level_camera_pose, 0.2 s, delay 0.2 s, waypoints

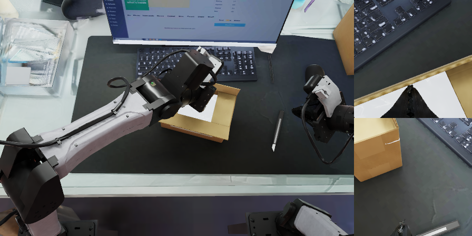R 296 602 270, -53 71 46, 66 0 75, 0. L 76 637 360, 44 72 54, 78 -1 -63, 0. Camera 813, 1 92 39, 100 -1 0
R574650318447571546566500575000 L519659340544572554578499437000

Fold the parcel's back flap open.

R574650318447571547566500575000 L521660350543575551577500436000
